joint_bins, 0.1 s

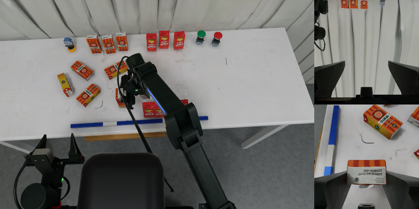R joints 28 155 134 -51 -32 121, 466 100 83, -2 60 -80, 100 3 0, 43. L joints 2 0 0 -1 0 -1, 244 256 253, 100 2 -2, -2 100 -4, 84. Camera 61 -48 927, 39 -1 -92, -2 -100 0

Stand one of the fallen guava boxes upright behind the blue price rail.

128 128 127 129 128 128 89 128 128 128 128 128 128 255
